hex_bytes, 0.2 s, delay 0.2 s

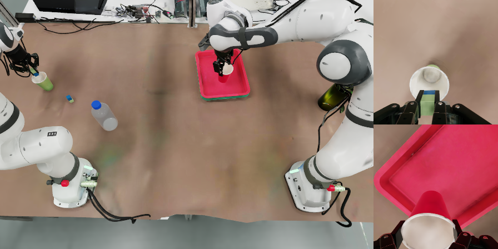R 181 872 720, 22 97 -12, 56 -2 83, 72. L -782 897 733, 1 100 0, 83 -1 56, 19. Camera 1034, -1 90 43, 100 1 0

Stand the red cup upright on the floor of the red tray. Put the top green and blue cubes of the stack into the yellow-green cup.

8407F9871800800800A3F7F68027FD8007F87FCFFF
